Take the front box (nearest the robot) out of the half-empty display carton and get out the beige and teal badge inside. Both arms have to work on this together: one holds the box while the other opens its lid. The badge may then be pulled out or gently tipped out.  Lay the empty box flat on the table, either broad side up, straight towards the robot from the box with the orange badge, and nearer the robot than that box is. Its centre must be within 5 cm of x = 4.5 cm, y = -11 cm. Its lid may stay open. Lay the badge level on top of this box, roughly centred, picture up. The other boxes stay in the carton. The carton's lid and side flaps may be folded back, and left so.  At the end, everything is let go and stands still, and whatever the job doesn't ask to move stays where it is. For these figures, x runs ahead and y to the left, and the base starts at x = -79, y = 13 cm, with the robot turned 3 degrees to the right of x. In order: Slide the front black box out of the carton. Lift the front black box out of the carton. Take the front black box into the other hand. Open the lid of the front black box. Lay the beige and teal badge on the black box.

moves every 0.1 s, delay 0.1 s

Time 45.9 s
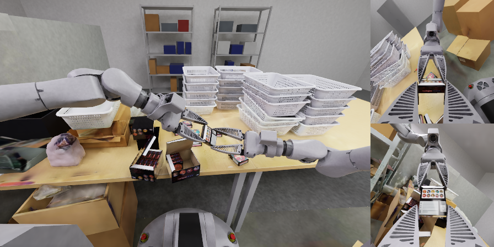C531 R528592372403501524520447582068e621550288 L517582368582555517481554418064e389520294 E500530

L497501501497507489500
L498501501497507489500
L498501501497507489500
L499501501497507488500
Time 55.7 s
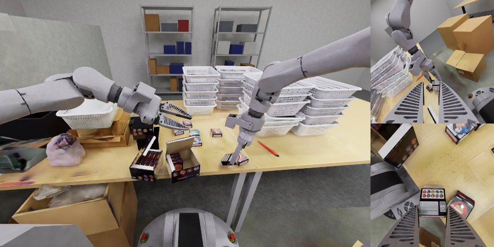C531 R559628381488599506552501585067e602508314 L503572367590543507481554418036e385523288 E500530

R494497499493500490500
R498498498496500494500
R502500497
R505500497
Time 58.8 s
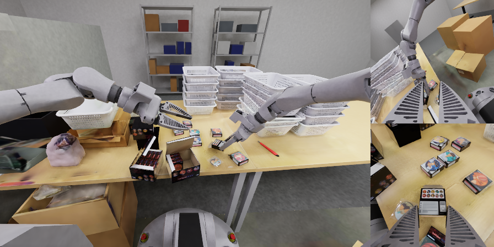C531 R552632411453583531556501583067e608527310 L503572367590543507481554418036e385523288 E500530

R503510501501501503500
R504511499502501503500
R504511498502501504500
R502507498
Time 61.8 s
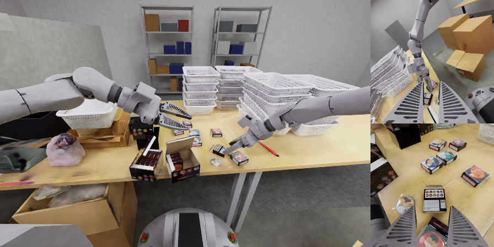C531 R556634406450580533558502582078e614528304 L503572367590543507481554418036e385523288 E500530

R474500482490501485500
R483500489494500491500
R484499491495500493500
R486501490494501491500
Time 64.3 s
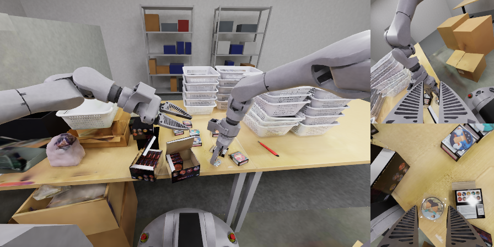C531 R540641393485598512562500579071e588521322 L503572367590543507481554418036e385523288 E500530

R499506501
R499507500
R500507500
R500505501501500500495
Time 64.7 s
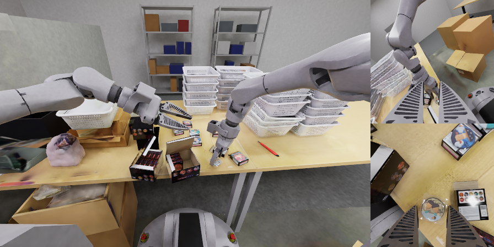C531 R539643392484598512562500579071e588523322 L503572367590543507481554418036e385523288 E500530

R500503501501500500495
R499502499500500501495
R499501499500500501495
R499501499500500500495
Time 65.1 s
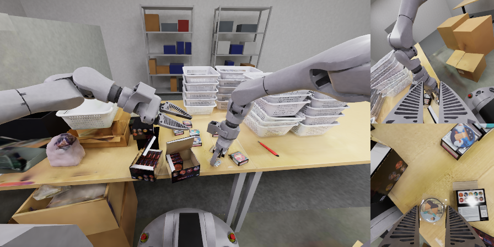C531 R540644393485598513562499578064e588523322 L503572367590543507481554418036e385523288 E500530

R499501499499499500495
R499500499499500500495
R501501500500500500495
R502502500500500500495
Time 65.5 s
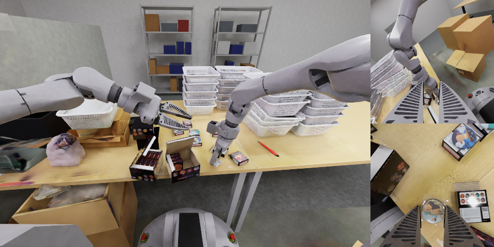C531 R539643393484598512562500579056e588523322 L503572367590543507481554418036e385523288 E500530

R501501500500500500495
R501501500500500500495
R501501500500500500495
R501501500500500500495
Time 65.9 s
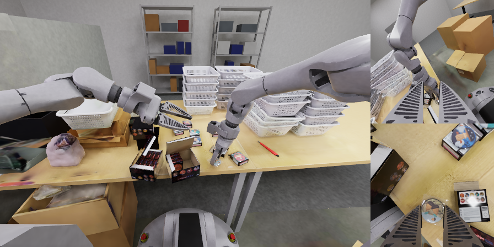C531 R539643393484598512562500579053e588523322 L503572367590543507481554418036e385523288 E500530

R501501500500500500508
hold
hold
hold
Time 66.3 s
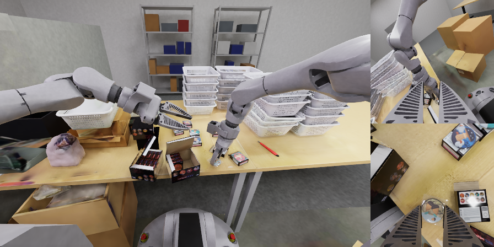C531 R539644393484598513562500579053e588523322 L503572367590543507481554418036e385523288 E500530

R501491500
R501481500
R502475502
R502475504
R507483515500503500500
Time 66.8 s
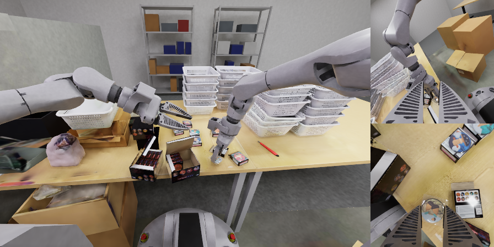C531 R540638393484598512562500579053e588520322 L503572367590543507481554418036e385523288 E500530

R513490524501505499500
R518496530501506499500
R517501527500506499500
R512502520500505499500
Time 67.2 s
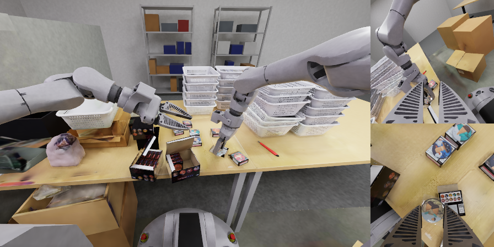C531 R544634403484598514567500574053e584521323 L503572367590543507481554418036e385523288 E500530

R508502515500504499500
R509502514500503499500
R509502513500503499500
R506501510
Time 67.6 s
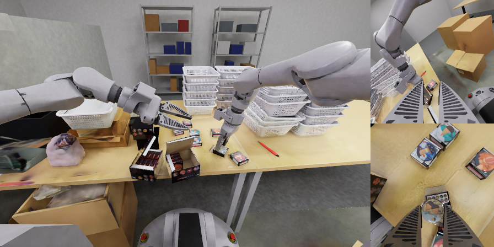C531 R549634410485598515572500569053e577527325 L503572367590543507481554418036e385523288 E500530

R504501508500502499500
R502503506
R501506503
R501506501
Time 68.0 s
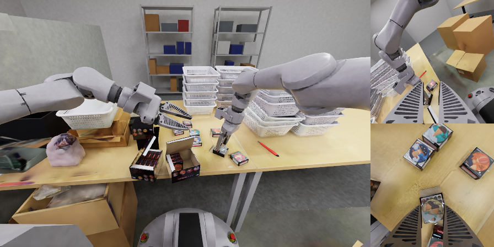C531 R550635412486598515574500568053e573531325 L503572367590543507481554418036e385523288 E500530

R500505501
R500506501
R500505501
R500503500
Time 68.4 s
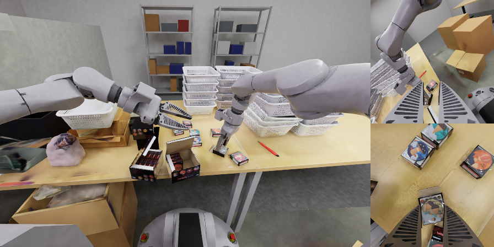C531 R550637413486598515574500568053e572534325 L503572367590543507481554418036e385523288 E500530

hold
hold
hold
hold
R501499501500499500523
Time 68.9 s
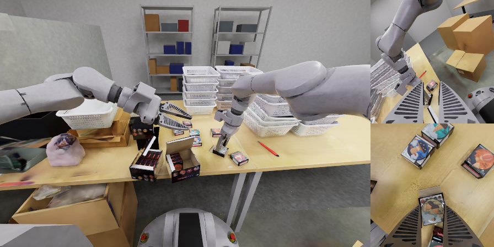C531 R550638412486598515573500568053e571534325 L503572367590543507481554418036e385523288 E500530

R501499501500499500523
R500500501500500500513
hold
Re502498500
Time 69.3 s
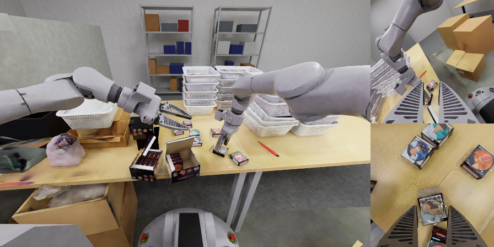C531 R550638413486598515573500568074e571535325 L503572367590543507481554418036e385523288 E500530

Re503497500
R495496502
R497479501
R500463498
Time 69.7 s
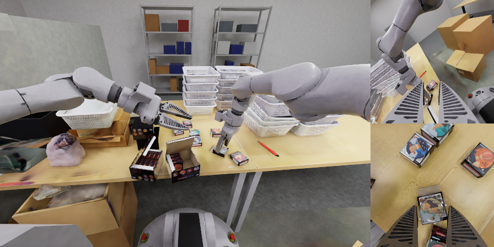C531 R551638412487598514573500569074e572532325 L503572367590543507481554418036e385523288 E500530

R510453494
R516452489e537458492
R521453486e539462487
R528456483
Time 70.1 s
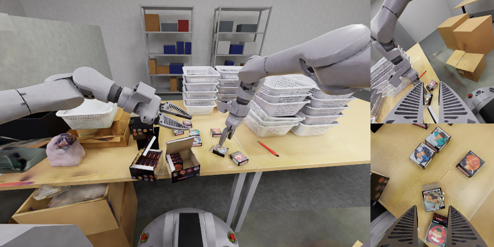C531 R554622408486598514572500569074e582518324 L503572367590543507481554418036e385523288 E500530

R518471491
R507486499
R502497500
R501499499
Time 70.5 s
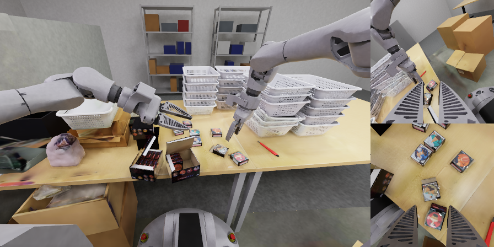C531 R560613406486598515573500568074e590510321 L503572367590543507481554418036e385523288 E500530

R501499499
hold
hold
hold
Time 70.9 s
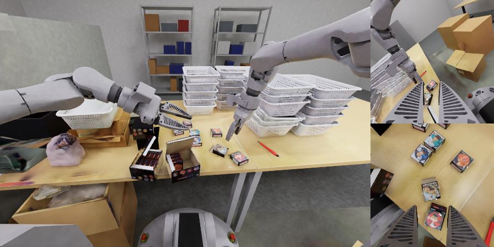C531 R560613406486598515573500568074e590510321 L503572367590543507481554418036e385523288 E500530

hold
hold
hold
hold
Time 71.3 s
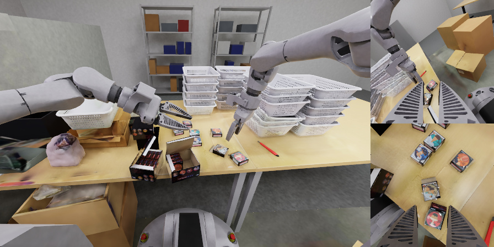C531 R560613405486598515573500568074e590510321 L503572367590543507481554418036e385523288 E500530

hold
hold
hold
hold
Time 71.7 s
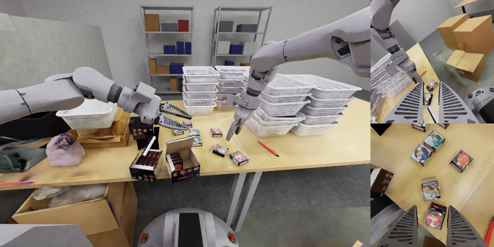C531 R560613405486598515573500568074e590510321 L503572367590543507481554418036e385523288 E500530

done
